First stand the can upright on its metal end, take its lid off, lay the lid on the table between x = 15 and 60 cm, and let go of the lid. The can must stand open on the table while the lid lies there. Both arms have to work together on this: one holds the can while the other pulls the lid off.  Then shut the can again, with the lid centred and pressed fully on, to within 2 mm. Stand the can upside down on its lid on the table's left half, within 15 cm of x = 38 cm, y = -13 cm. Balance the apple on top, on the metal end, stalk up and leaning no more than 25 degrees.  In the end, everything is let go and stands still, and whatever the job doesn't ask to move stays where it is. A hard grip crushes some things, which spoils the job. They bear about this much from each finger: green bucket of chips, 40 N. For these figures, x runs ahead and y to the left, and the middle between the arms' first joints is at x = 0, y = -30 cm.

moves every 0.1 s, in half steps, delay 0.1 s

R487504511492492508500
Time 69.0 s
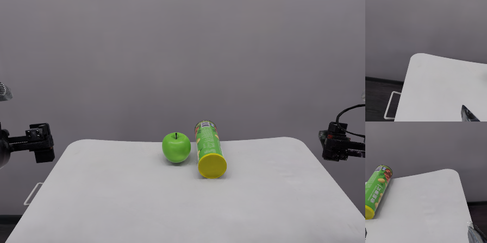C524 R573564372488525596598519508088 L428563369495527596599491508088

R473508523481484517500
R454500540475476527500
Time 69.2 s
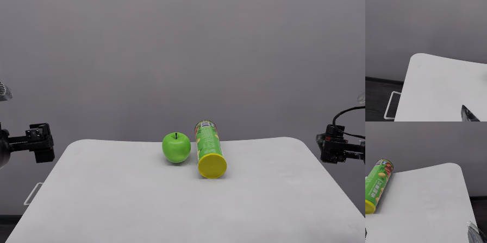C524 R572569373483535592597523510088 L428563369495527596599491508088

R442490551471472533500
R437494557465470530500
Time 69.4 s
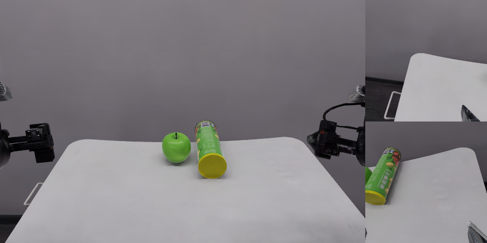C524 R568570376474542587594531513088 L428563369495527596599491508088

R435498559461472528500
R433506557455474522500
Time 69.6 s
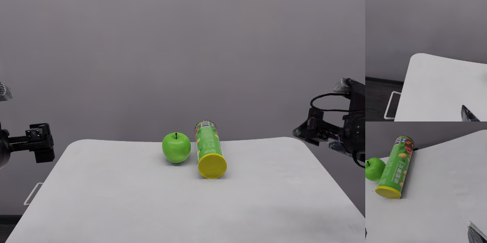C524 R561571383460552575588545516088 L428563369495527596599491508088

R432512555451474516500
R432518551446476510500
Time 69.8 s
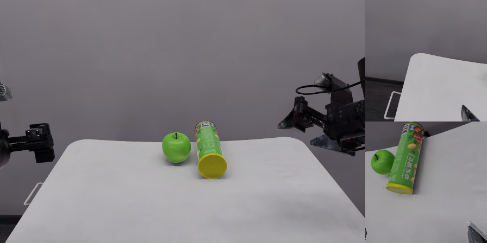C524 R556571388453559566585550516088 L428563369495527596599491508088

R432522549444478504500
R430524549442482493500
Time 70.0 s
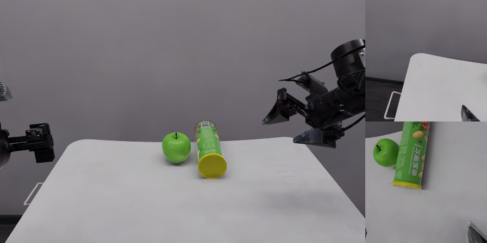C524 R548573396446570547582555513088 L428563369495527596599491508088

R430528549443484485500
R430530549445486476500
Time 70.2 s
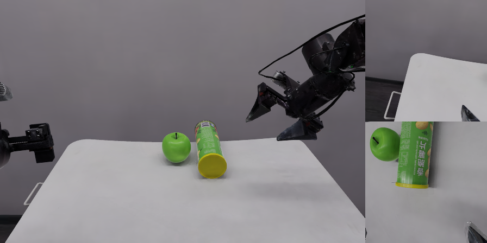C524 R542575401446577535583555509088 L428563369495527596599491508088

R432530551447488468500
R440526543457492466500
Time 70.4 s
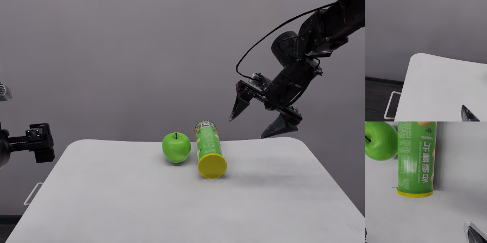C524 R533579409453587515588547504088 L428563369495527596599491508088

R451524532466496464500
R469516519477498471500
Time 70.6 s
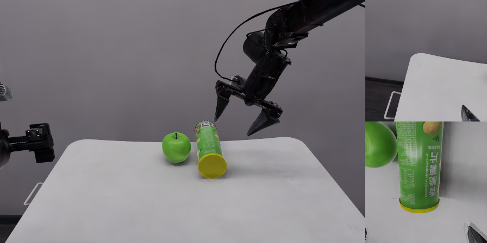C524 R528580413460591507592540502088 L428563369495527596599491508088

R482510507485498479500
R496502500491500488500
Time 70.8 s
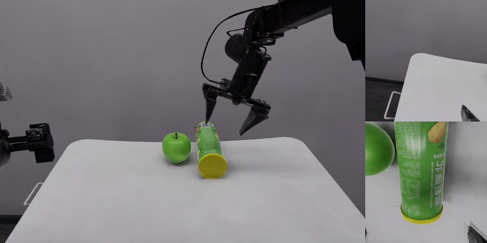C524 R524582416468595501595532502088 L428563369495527596599491508088

R502498496496500494500
R504496492
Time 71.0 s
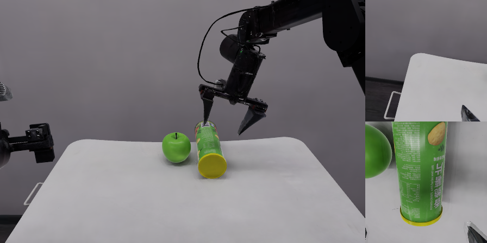C524 R524583416471596499596529501088 L428563369495527596599491508088

R502496496
R500494496
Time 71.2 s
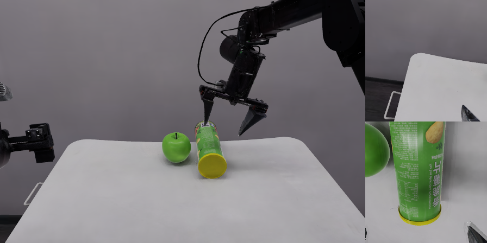C524 R524583416471596499596529501088 L428563369495527596599491508088

R500494498
R500494498
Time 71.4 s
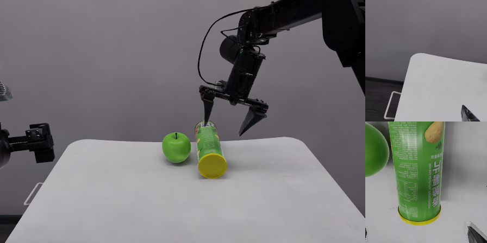C524 R524583416471596499596529501088 L428563369495527596599491508088

R500494498
R500496498
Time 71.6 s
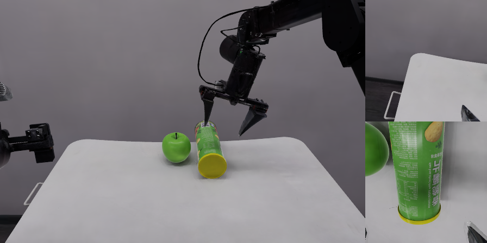C524 R524583416472596498596528501088 L428563369495527596599491508088

hold
hold
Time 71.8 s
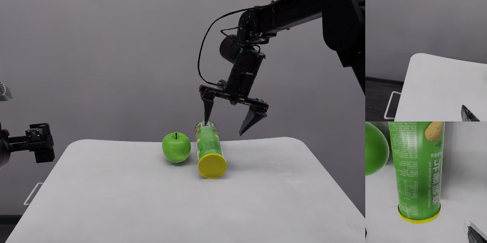C524 R524583416472596499596528501088 L428563369495527596599491508088

hold
hold
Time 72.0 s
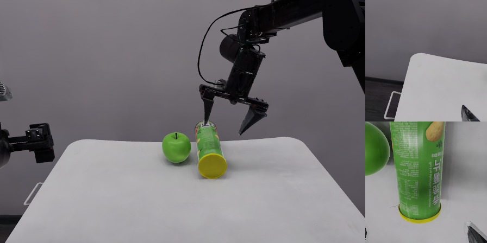C524 R524583416472596499596528501088 L428563369495527596599491508088

R494522510500500500492
R485544519500502500492
R477568527500502500495
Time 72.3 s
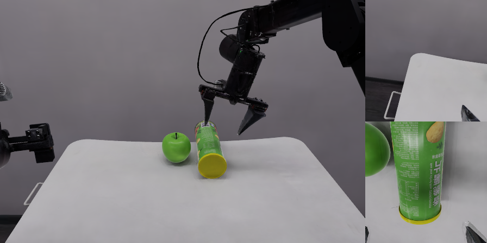C524 R524584417471596499596529501083 L428563369495527596599491508088

R473580527
R477572519
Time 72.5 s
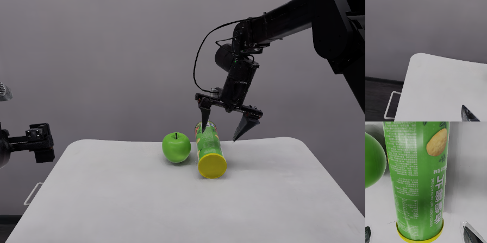C524 R521593419472596498596528500080 L428563369495527596599491508088

R480564509
R484552505
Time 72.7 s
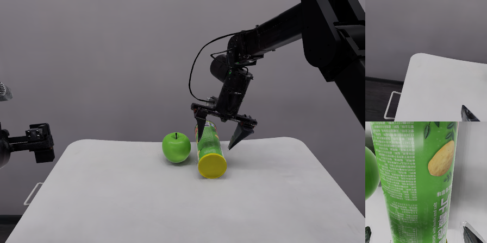C524 R519598420472596499596528500080 L428563369495527596599491508088

R486548503
R492536504
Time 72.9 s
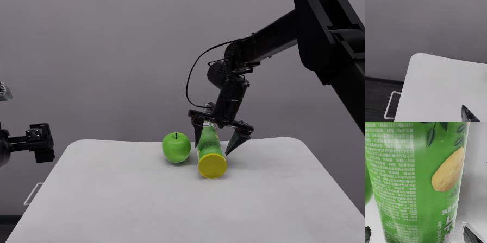C524 R518602420472596499596528501080 L428563369495527596599491508088

R494528502
R498518502498500500460
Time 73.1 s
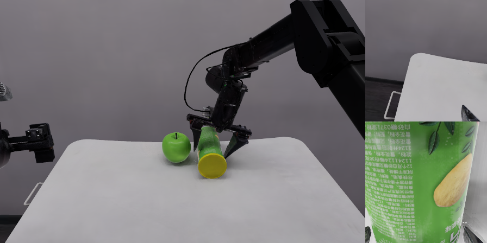C524 R517604420472596499596528501080 L428563369495527596599491508088

R498512500498500500460
R500510500498500500460
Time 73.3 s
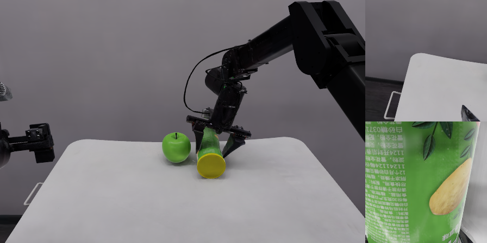C524 R517604420472596499596528500065 L428563369495527596599491508088

R500510500500500500460
R500508500500500500460
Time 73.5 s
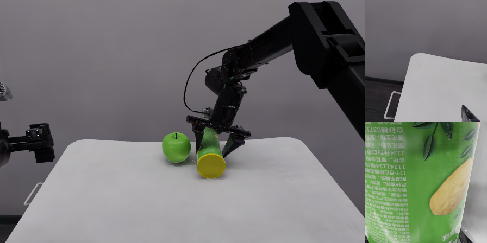C524 R517604420472596499596528500065 L428563369495527596599491508088

R500510500
R498478498498508506490
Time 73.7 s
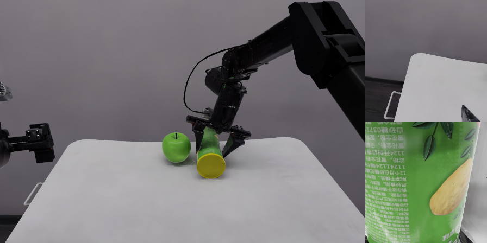C524 R517604420472596499596528500065 L428563369495527596599491508088

R496446498495516512490
R484402489489532522490
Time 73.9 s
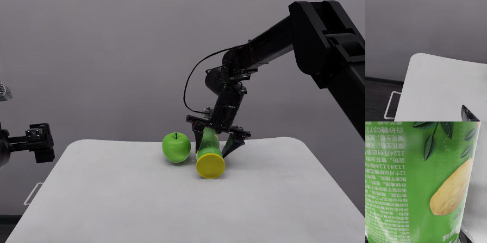C524 R517603419470595498595530496065 L428563369495527596599491508088

R469366487489546532490
R441370473484556541490
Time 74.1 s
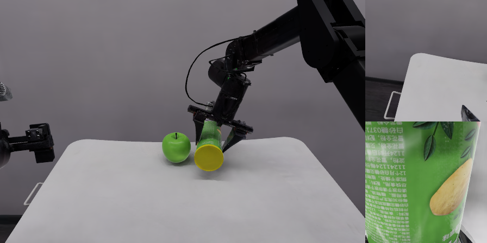C524 R515591418462593500591537482065 L428563369495527596599491508088

R424392461480562547490
R408416454478562551490 L510480504488504501500
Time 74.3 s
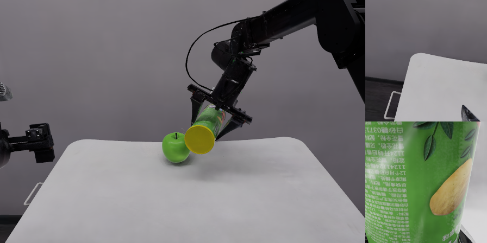C524 R511584416454589502584544467065 L428563369495527596599491508088

R402422456478562553490 L520462509476510501500
R402426462478562555490 L529436515464514502500
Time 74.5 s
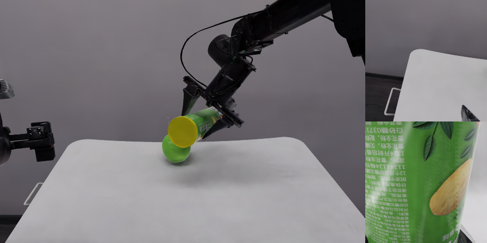C524 R501578408441580507564552443065 L430560369497535594599492506088

R405430466475560557490 L537432518454518504500
R409440468475556559490 L543440518448522506500
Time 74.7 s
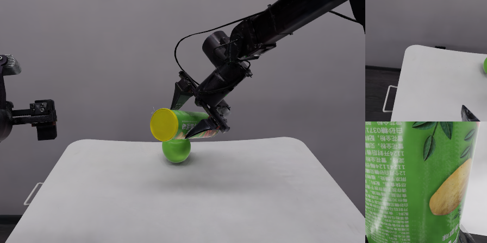C524 R493574403432572513543554428065 L434552372502548588600493501088

R413444470475554561490 L545454514446522508500
R417450472475550563490 L548466512444524510500
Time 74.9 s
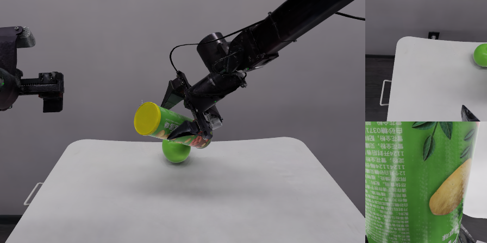C524 R486573398424562519521552417065 L438546374507562578600495496088

R419450476475550565490 L548472512443524512500
R423454479477546569490 L550482512445524514500
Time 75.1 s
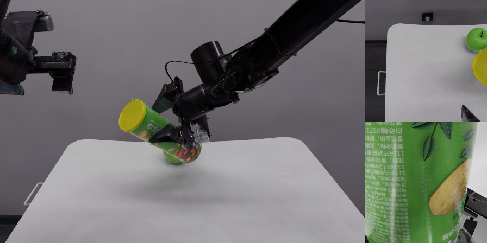C524 R479572394418551526499545411065 L443543377510576565599496489088

R423456477477544571490 L552488510445524516500
R429466477475538571490 L554498510445526516500
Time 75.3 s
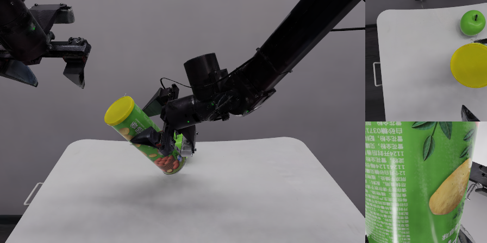C524 R473571392415540533484539409065 L447542379511584554599498484088

R433464475477536573490 L552504510445526516500
R445464480483530569490 L544508506451522516500
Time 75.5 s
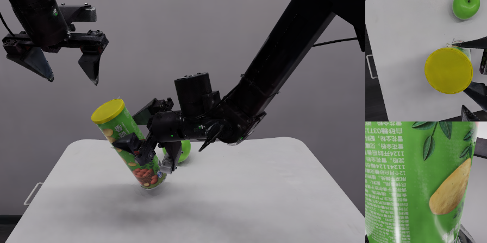C524 R465572387412524541463522410065 L454541383510594534597499474088

R455464484485524561490 L538508502459518514500
R470464495492516548490 L524504495469514511500
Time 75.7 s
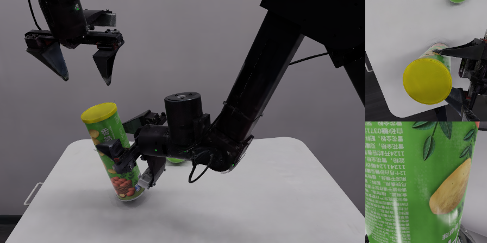C524 R460573384413513547454510412065 L458542384507598521595500468088

R482462499496512536490 L514502495478510507500
R492464502501506524490 L504500490488506505500
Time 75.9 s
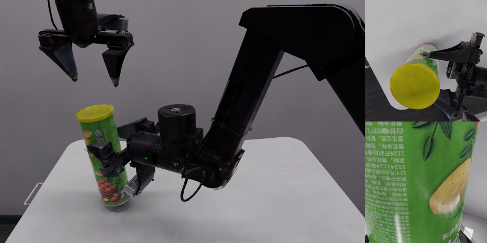C524 R458572384414506550450503413065 L460543385505599514594500465088

R498468504503504516490 L498500490494502502500
R500470504506502510490 L496498492
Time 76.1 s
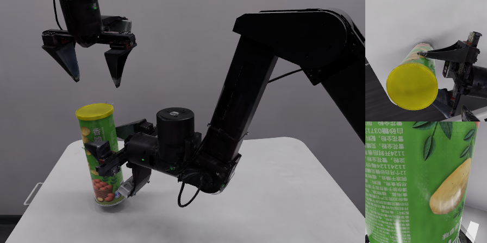C524 R457571384414505551449501414065 L460543384505599512593500464088

R498472504506502508490 L496496494
R498474502506500508490 L498496492
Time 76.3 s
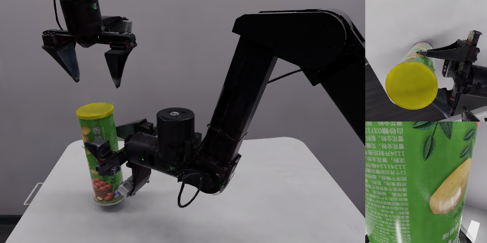C524 R457571384414504551449501414065 L460543384505599512593500464088

R498474502506500508490 L498498492
R500478502504500508490 L498498494
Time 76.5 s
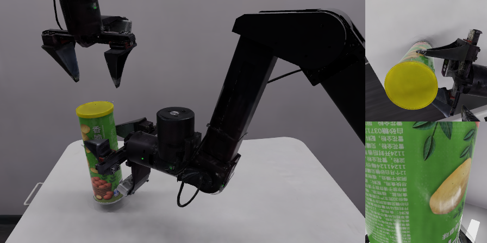C524 R457570384414502551449501414065 L460543384504599511593500464088

R500486502
R500492500
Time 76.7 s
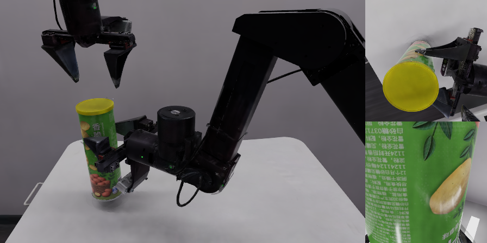C524 R457568384414500551449501414065 L460543384504599511593500464088

R500496500
hold
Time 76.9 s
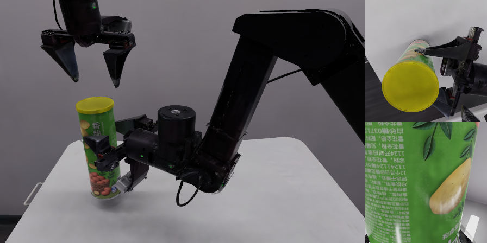C524 R457568384414500551449501414065 L460543383505599511593500464088

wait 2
R500506500 L500510502
R500512500 L498520502
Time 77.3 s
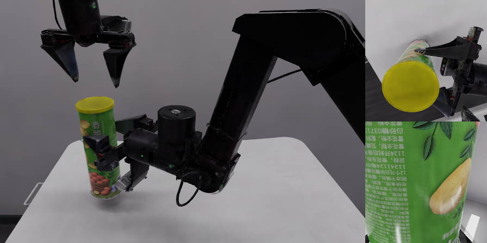C524 R457568384414499551449501414065 L460543383505599511593500464088

R500524500 L498532504
R500530500 L496538504
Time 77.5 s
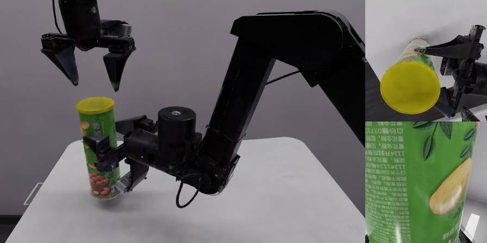C524 R457569384414499551449501414065 L460546383504599510593500464088

R500532500 L496540506
R500530502 L496540508
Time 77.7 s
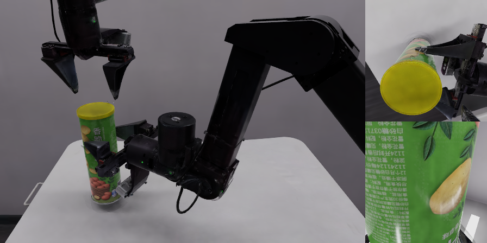C524 R457572384414499551449501414065 L459549383504599510593500464088

R506546498494500490490 L498538508
R512560495491500482490 L500536506
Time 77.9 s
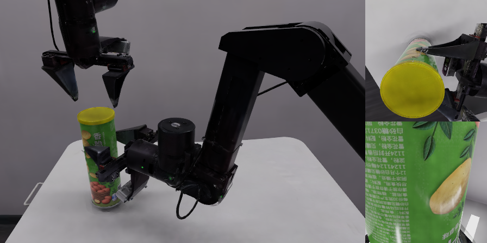C524 R457574384414500551449501414065 L459553383504599510593500464088

R516574491487500475490 L500530506
R519594489481500469490 L500526506
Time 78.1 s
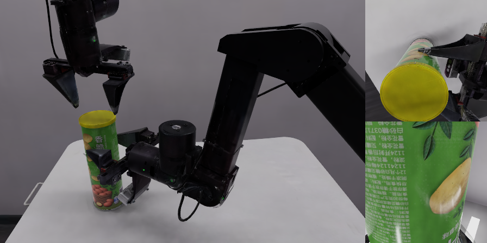C524 R458575384414501551449501414065 L459557383504599510593500464088

R521618487478500461490 L502522506
R525640483474500455490 L502518506
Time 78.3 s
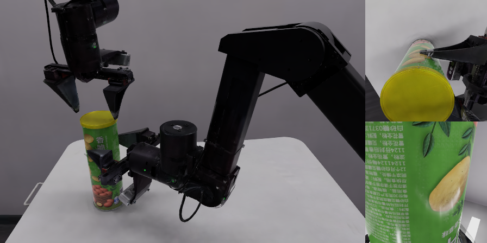C524 R458576384414501551449500414065 L459559383504599510593500464088

R529660479470498447490 L502512504
R535684476465498440490 L500510504
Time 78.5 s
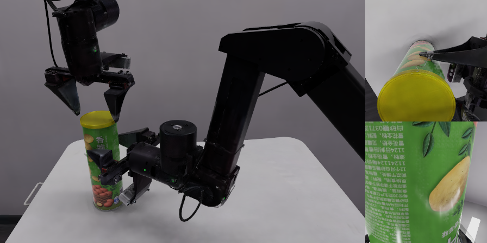C524 R458576384414502551449500414065 L459561383505599511593500464088

R535682476465498440490 L500506502502500500460
R535678476467500440490 L500504502502500500460
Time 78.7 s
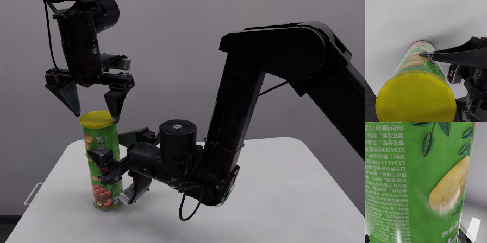C524 R458576384414502551449500414065 L459561383505599510593499464073

R535680476467500440490 L498502504502500502460
R535680476467498442490 L496502504502500502460
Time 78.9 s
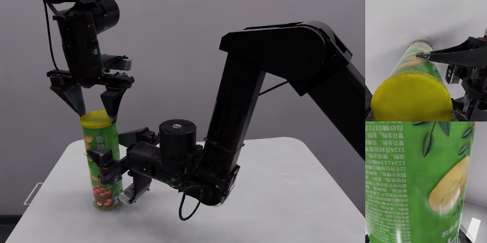C524 R458576384414502551449500414065 L459561383506599511593498464070

R535680476467498442490 L496502504502500502460
R535678476467498442490 L496502504502500502460
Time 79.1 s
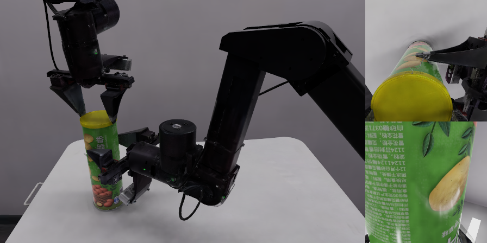C524 R458576384414502551449500414065 L459561383506599511593498463070

R535678476467500442490 L496496504
R535678476467500442490 L496488504
R535678476467498442490 L496478504
